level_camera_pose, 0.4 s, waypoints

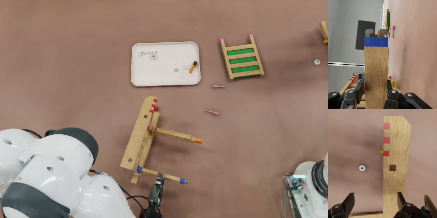R 730 817 656, 5 98 -20, 92 3 40, 73. L -33 946 88, 26 9 96, 6 99 -11, 38. Camera 1034, -2 94 35, 100 2 0
R682704414505598480592503540073 L492737272526509596506599489038

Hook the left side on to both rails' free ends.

R690702415509597476593501536073 L492737272526509596506599489000
